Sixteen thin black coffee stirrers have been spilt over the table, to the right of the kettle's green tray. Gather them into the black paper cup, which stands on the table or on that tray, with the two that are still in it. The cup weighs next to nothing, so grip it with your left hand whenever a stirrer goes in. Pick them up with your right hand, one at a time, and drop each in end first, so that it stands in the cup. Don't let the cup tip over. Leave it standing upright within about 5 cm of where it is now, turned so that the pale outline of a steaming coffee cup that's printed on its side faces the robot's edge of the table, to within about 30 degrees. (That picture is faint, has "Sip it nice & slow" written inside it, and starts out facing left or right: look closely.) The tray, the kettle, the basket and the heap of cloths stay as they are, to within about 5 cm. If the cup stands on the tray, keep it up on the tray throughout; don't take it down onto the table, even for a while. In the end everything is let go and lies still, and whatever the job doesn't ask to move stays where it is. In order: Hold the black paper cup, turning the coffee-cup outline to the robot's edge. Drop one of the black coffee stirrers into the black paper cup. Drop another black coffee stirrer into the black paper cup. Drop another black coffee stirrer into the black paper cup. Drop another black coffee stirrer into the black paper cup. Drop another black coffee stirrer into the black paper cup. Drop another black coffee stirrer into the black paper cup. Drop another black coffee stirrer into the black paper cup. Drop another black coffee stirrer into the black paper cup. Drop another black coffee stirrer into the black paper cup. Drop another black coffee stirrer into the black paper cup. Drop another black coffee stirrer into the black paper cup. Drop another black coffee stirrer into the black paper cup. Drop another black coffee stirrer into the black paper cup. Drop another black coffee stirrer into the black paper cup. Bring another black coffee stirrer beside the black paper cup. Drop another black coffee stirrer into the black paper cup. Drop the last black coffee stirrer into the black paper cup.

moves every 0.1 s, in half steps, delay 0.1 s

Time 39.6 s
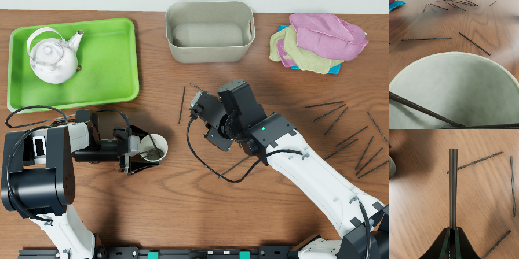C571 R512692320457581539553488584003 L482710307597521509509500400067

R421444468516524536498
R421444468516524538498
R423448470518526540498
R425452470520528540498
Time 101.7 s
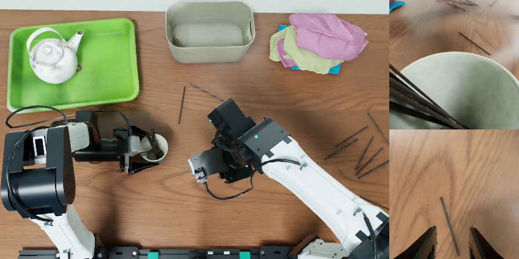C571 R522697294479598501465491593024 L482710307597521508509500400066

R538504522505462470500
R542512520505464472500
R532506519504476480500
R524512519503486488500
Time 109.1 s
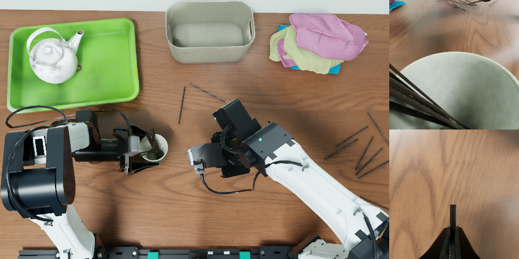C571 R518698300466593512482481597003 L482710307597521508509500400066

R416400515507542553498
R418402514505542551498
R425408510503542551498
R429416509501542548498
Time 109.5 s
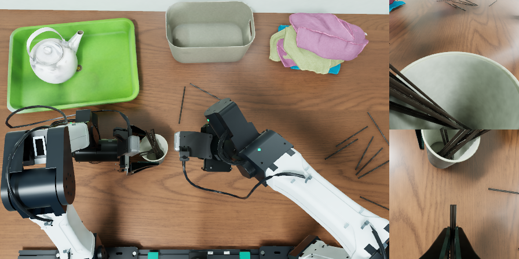C571 R505688304450583526507474596003 L482710307597521508509500400066

R435424509501542546498
R441436506499544544498
R447446507499544544498
R453452507500546542498
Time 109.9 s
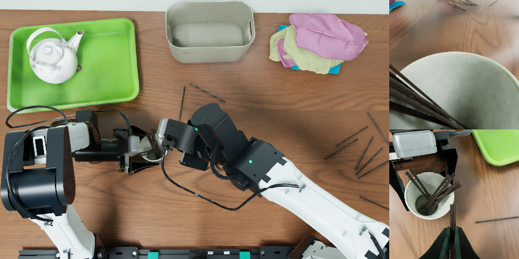C571 R493680307438568539530474592003 L482710307597521508509500400066

R457456510500546542498
R461464510498546542498
R465472512498546542498
R469486513496546540498
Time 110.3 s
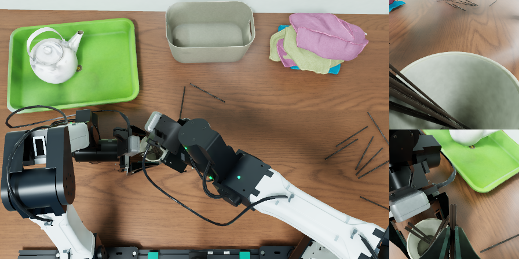C571 R483674308433551554552481583003 L482710307597521508509500400066

R472492513496546538498
R474504513496544536498
R474512515498544536498
R491540509498532524498
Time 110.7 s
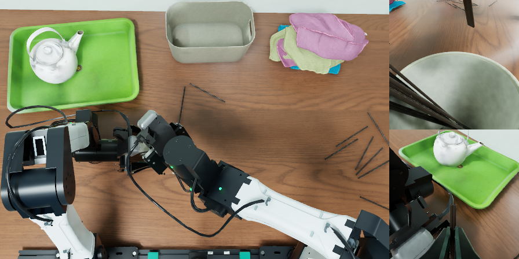C571 R476674310436537567570492571003 L482710307597521508509500400066

R508562503497522514498
R520572498495514506498
R517572494498508504498
R513554491
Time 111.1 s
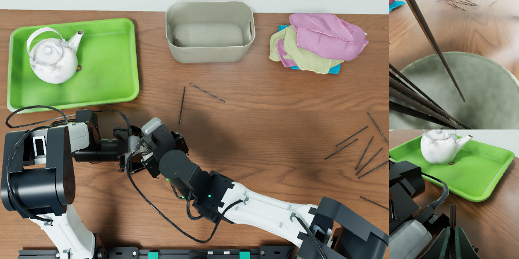C571 R477686311441533573577498563003 L482710307597521508509500400066

R513538491
R507512493500502504514
R500494496499502506513
R496488498499502506510
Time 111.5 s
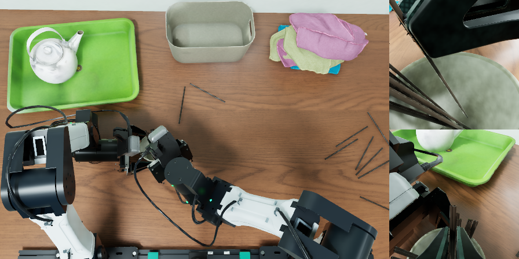C571 R479694310442535573578497563010 L482710307597521508509500400066

R496486500499502506500
R496486500
R496486500
R513486495489512507500
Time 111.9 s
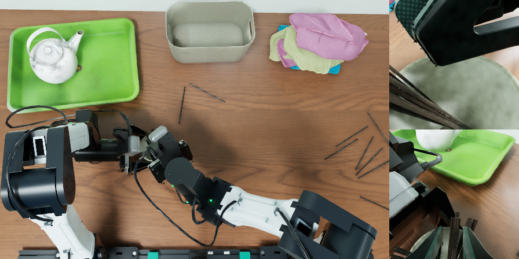C571 R479694310442535574578498563015 L482710307597521508509500400066

R529486493479524508500
R549474493474534513500
R556450500476542522500
R568448507477544526500
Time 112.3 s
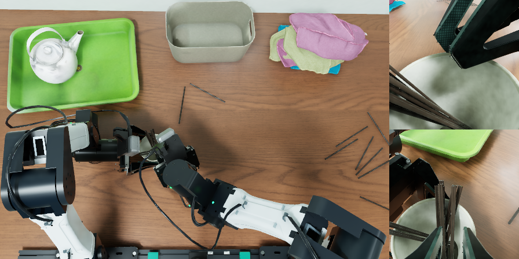C571 R486698308452548574584502553015 L482710307597521508509500400066

R571452511477542526500
R577454514479540524500
R585460519480540522500
R586464519480538520500
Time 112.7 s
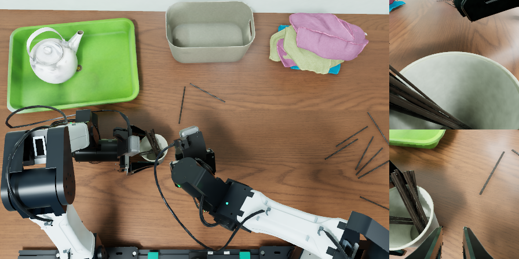C571 R499696307465557574593512535015 L482710307597521508509500400066

R587470517480534520500
R579474514482530518500
R577478510482526518500
R580484508480524516500
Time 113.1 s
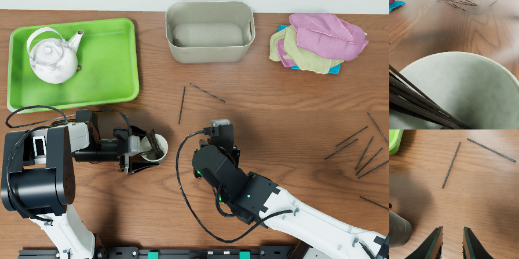C571 R514694310477564573597519514015 L482710307597521508509500400066

R582486507480524514500
R580488506480522514500
R578488506482520514500
R576486508482520514500
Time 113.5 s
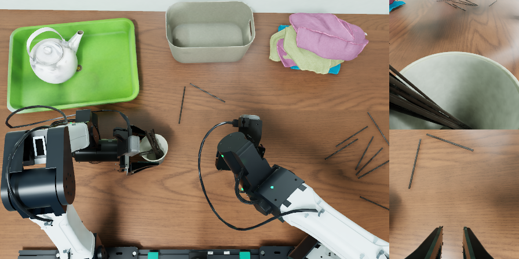C571 R529694311486573567597523496015 L482710307597521508509500400066

R576486508483518512500
R573482510485518512500
R569474513488516515500
R569466517490514515500
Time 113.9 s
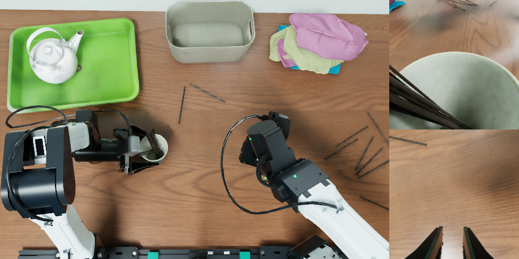C571 R545697311494581558595523477015 L482710307597521508509500400066

R568464519491512513500
R566466521491510511500
R568470521491510509500
R570476521489510509500
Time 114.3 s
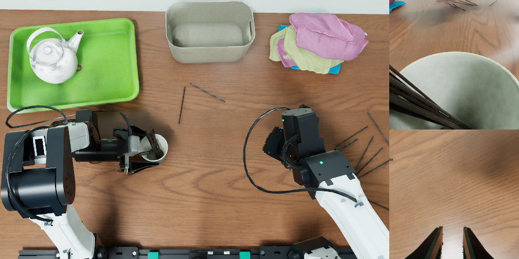C571 R559696312498586550589524462015 L482710307597521508509500400066

R572480520487510509500
R572480522487510509500
R574480524487510507500
R574480524487512507500
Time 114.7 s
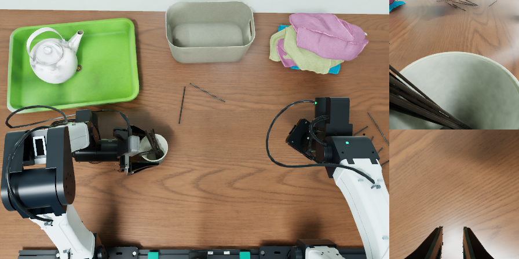C571 R574696314502592540583521448015 L482710307597521508509500400066

R576480524487514507500
R580482522487514507500
R580484522489514507500
R580484522487516507500
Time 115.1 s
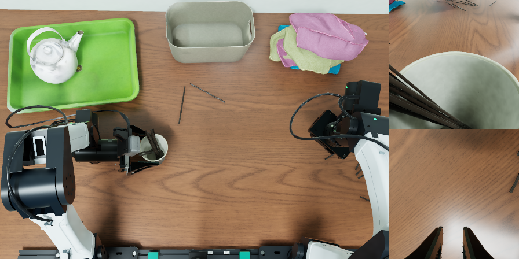C571 R587697315503596527575516435015 L482710307597521508509500400066

R580486522485518507500
R584488523483522506500
R588490521481524504500
R590494519481524504500
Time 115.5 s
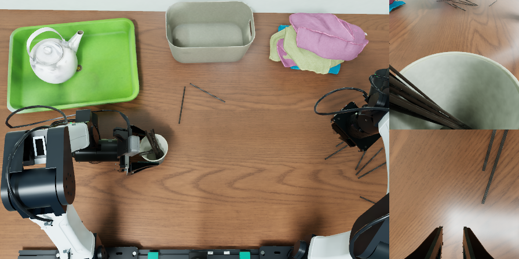C571 R601697317502599514565509424015 L482710307597521508509500400066

R591498517484522502500
R587500515488522501500
R567496511492516499500
R548506505498510498500
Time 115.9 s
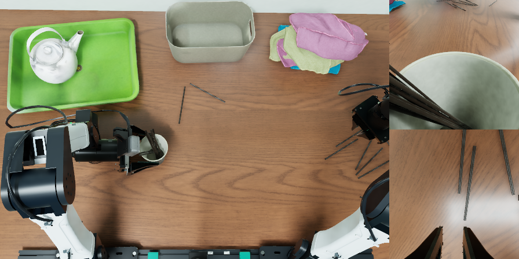C571 R614699320500600502555502416015 L482710307597521508509500400066

R532514501
R524520499
R519526492
R513524487
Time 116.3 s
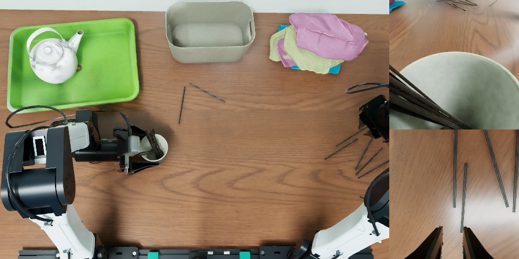C571 R618701321501600503552502415015 L482710307597521508509500400066

R511522487
R511520491
R509522489
R509524489
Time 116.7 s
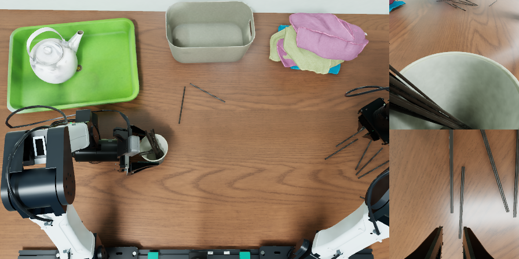C571 R619704320501600503551502414015 L482710307597521508509500400066

R509524489
R509518489
R507512489
R507506491
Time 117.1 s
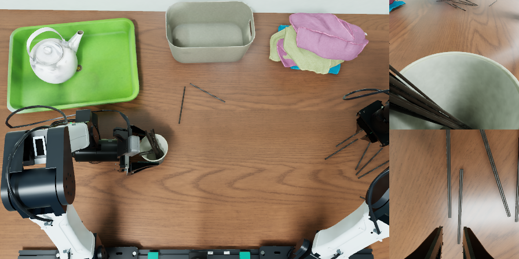C571 R619707320501600502551501414015 L482710307597521508509500400066

R507504493
R509504493
R507504495
R502504496
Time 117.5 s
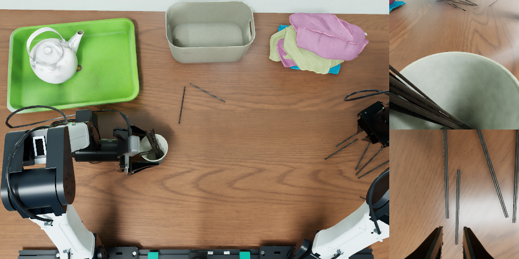C571 R620707319501600502551501414015 L482710307597521508509500400066

hold
hold
hold
hold
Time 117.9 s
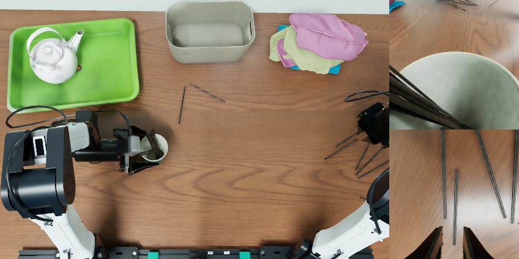C571 R620707319500600501552501415015 L482710307597521508509500400066

R518512520500500500507
R536524540500500500507
R538518542
R538518544504498496500
R539518548507498495500
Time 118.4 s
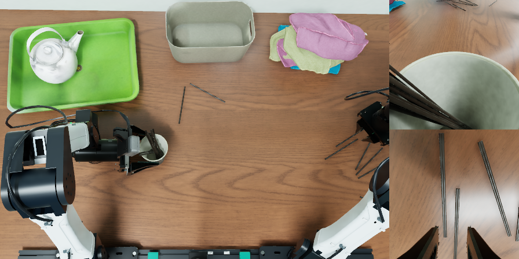C571 R623714322498600498552499415021 L482710307597521508509500400066

R532514542507498495500
R523522529504500496500
R518520524507500495500
R516514522507500495500
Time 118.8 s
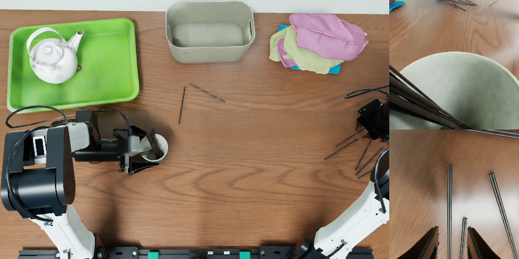C571 R627719326499600499553499415021 L482710307597521508509500400066

R511516511
R506520505
R504520502
R498522496
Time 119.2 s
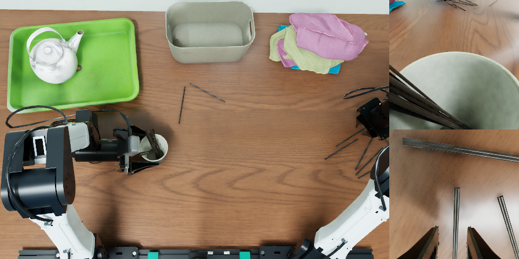C571 R628722328501600502553501415021 L482710307597521508509500400066

R498520498
R498516498
R498516496496500504500
R498518496
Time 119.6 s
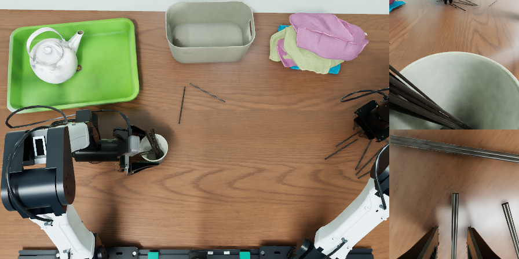C571 R628725328501600501553500415021 L482710307597521508509500400066

R498520496496500504500
R497522494496500504500
R497524494494500503500
R497524494493500505500
R497524494494502503500
R497524494494502503478
R497524494494502503478
R497522492494502503494
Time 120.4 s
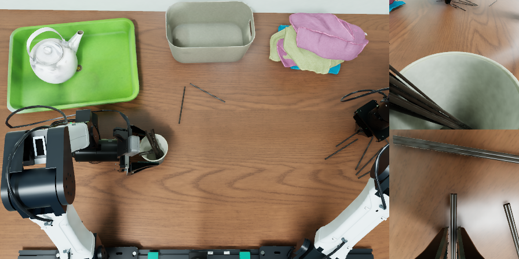C571 R628725328501600502553501415004 L482710307597521508509500400066

R497522492494502503500
R497522492494502503500
R497522492494502503500
R497522492494502503498
R497522492494502503498
R497522492494502503498
R497522492494502503498
R497522492494502503498
R497522492494502503498
R497522492494502503498
R497522492494502503498
R497520492494502503498
R497522492494502503498
R499522492494502503498
R497522492494502503498
R497520492494502503498
R500490496496502502498
R502460500500502500498
R504422502512490497498
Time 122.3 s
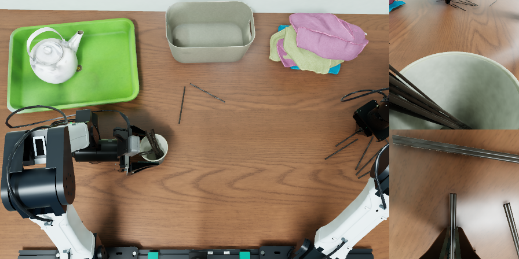C571 R628725327500600500553500415003 L482710307597521508509500400066

R510384515527480493498
R476366518539468490498
R436360515547462489498
R409386509543462492498
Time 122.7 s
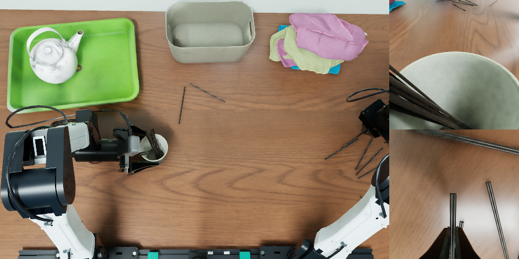C571 R627715325502600507560504420003 L482710307597521508509500400066

R398412512537464496498
R400430510532466499498
R403434508530470499498
R403432506532472497498
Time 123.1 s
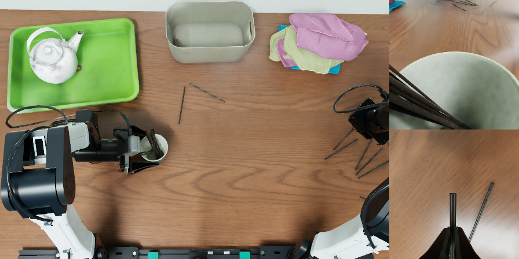C571 R614705324503598522572513432003 L482710307597521508509500400066

R403430508532472497498
R401434504530474499498
R401438504530474499498
R401442502530474499498
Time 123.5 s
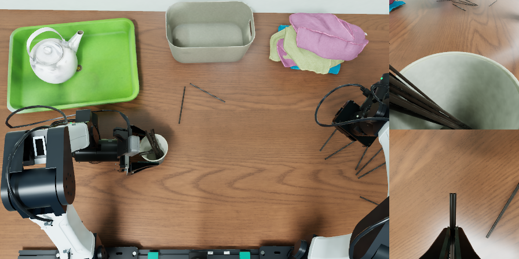C571 R600698323502594534581518444003 L482710307597521508509500400066

R401442500528476501498
R400444498528478501498
R402446498528480503498
R402448496526482503498
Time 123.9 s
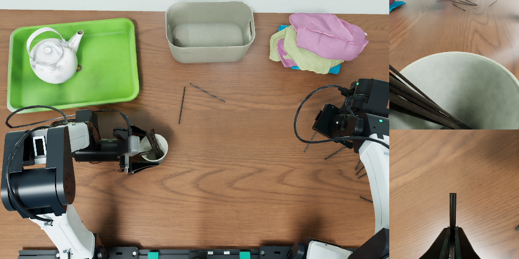C571 R585693323498590544589522459003 L482710307597521508509500400066

R404450494526484503498
R406452492526484501498
R408454490526486501498
R410456491524486500498
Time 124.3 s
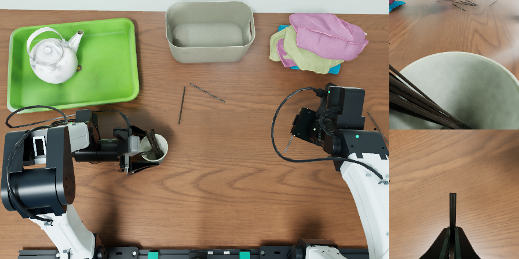C571 R570689322492585553593525473003 L482710307597521508509500400066

R413456489524486500498
R415458489524488500498
R415458489526488501498
R417458489524488502498
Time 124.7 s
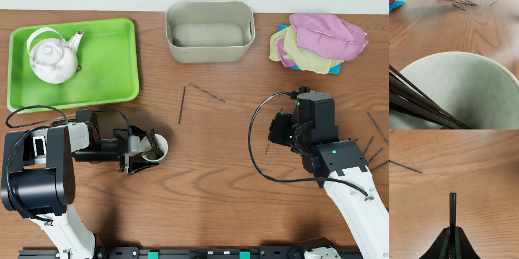C571 R555686320487579560596525487003 L482710307597521508509500400066

R417460487524488502498
R417460487524488502498
R417460485524488502498
R419460486526488503498
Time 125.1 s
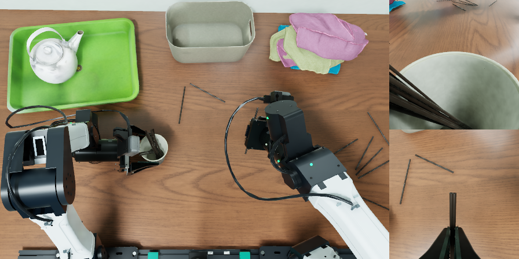C571 R540683319481573565597525500003 L482710307597521508509500400066

R419462488526486503498
R421468486522486500498
R421472486522486500498
R417474487522484500498
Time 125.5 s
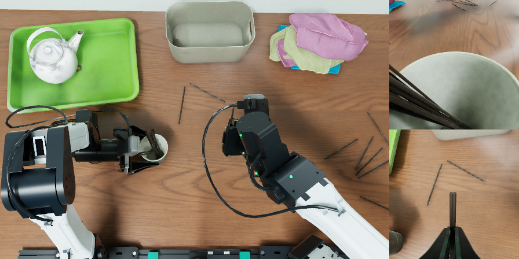C571 R525679317474565571596523514003 L482710307597521508509500400066

R417472487522484500498
R419476486522482498498
R415474487524480497498
R415470487526478497498
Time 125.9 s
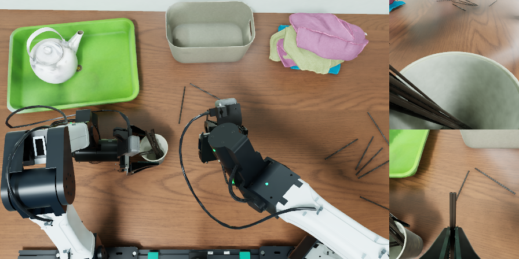C571 R511679316467558575594520526003 L482710307597521508509500400066

R415470487528476497498
R413466487530474497498
R413470485531470495498
R411474483531468493498
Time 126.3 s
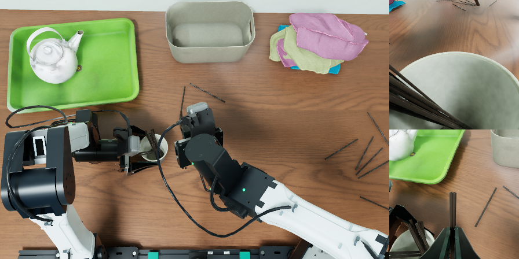C571 R497678314457548577590515541003 L482710307597521508509500400066

R414476481535464494498
R414478479537462492498
R422494478527470491498
R430512475515478492498
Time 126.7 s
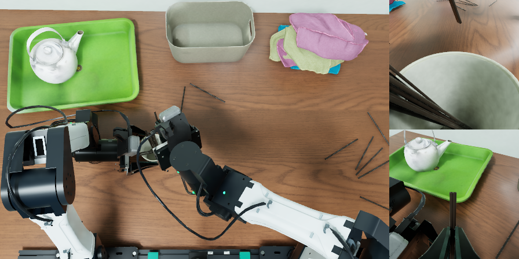C571 R484676314447535577583504555003 L482710307597521508509500400066

R452528477506486497498
R472526483506490503498
R490536485504494504498
R500556482500494502498
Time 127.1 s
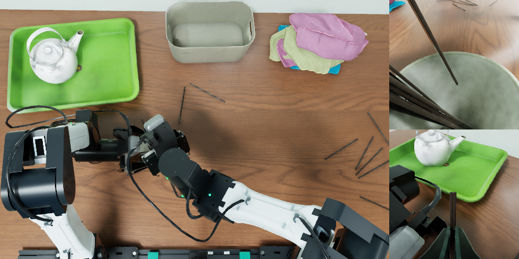C571 R478684313443533575580499560003 L482710307597521508509500400066

R502548482
R502532482
R495504485502494504520
R493492489502494504520
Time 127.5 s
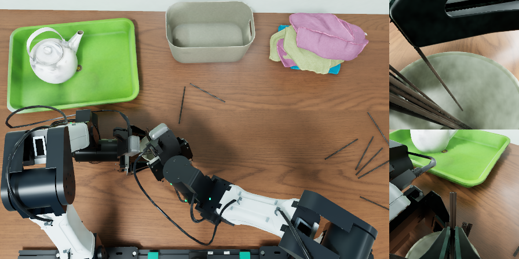C571 R480693311444535575580499560005 L482710307597521508509500400066

R489486489502494504514
R489484491502494504500
R489484491502494504500
R489484491502494504500
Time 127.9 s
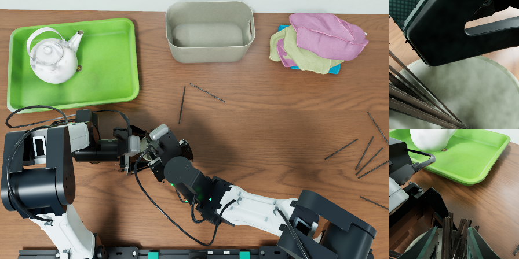C571 R480694311444535575580498560021 L482710307597521508509500400066

R507484487491508507500
R524484484479520510500
R548478487472532513500
R561458498471542523500
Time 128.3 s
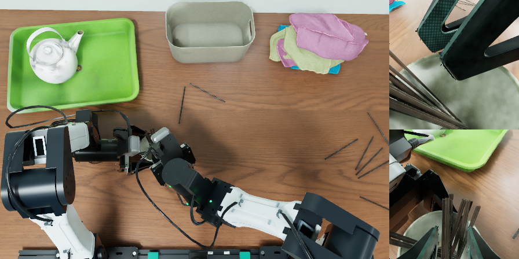C571 R483698309448544573581499558021 L482710307597521508509500400066

R572452505473546525500
R579456512475548526500
R583458517477546526500
R588460521479546526500
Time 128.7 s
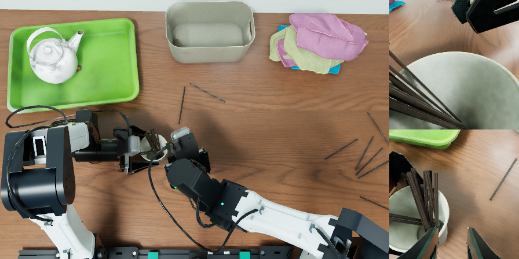C571 R494697307461556573591509542021 L482710307597521508509500400066

R590464519479542524500
R591470517480540520500
R585478513480534518500
R581482510482532518500
